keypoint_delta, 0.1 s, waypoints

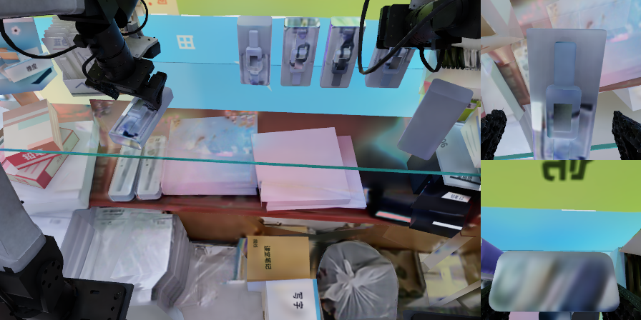R 279 394 549, 8 66 75, 99 0 -10, 70. L -234 478 489, 0 99 15, 95 5 -32, 94. Camera 539, -4 82 57, 100 5 0

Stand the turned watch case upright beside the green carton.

R502514518517499498479499503 L503521514495497441487507446
